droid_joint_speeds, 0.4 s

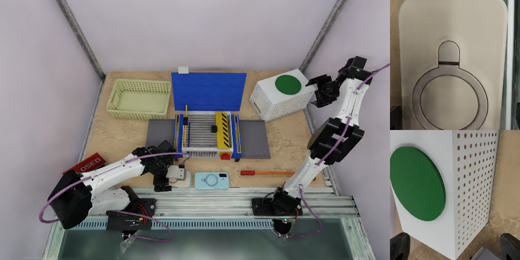R joints -30 114 117 -71 -25 44, 433 -470 215, 50 19 -85, -79 -30 -53, 70. L joints -46 65 33 -47 12 45, 111 144 39, -2 -28 -96, -100 2 2, 88. Camera -166 25 949, 50 1 -87, 0 -100 -1

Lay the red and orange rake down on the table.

[0.00, 0.00, -0.01, 0.00, 0.00, 0.00, 0.20, 0.00, 0.00, 0.00, 0.00, 0.00, -0.01, 0.00]
